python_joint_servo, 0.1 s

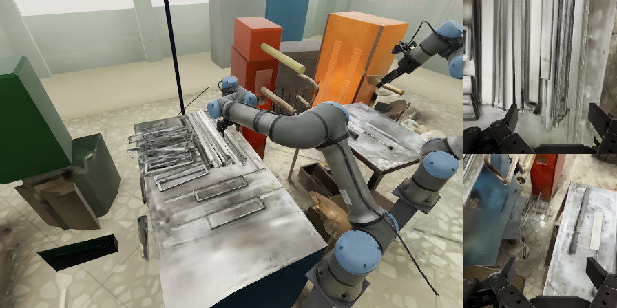R joints -72 -54 -112 -76 83 15, 376 -382 425, 49 2 -87, 1 -100 -1, 87. L joints -87 -133 -56 -78 88 10, 796 224 153, 5 -4 -100, -15 -99 3, 87. Camera -47 847 894, 61 -46 -65, -60 -80 0
right.servo_j([-1.255, -0.944, -1.946, -1.329, 1.443, 0.260])
right.gripper.move(0.087)
left.servo_j([-1.521, -2.328, -0.974, -1.361, 1.530, 0.180])
left.gripper.move(0.087)

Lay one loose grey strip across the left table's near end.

left.servo_j([-1.602, -2.483, -0.871, -1.342, 1.559, 0.124])
left.gripper.move(0.088)
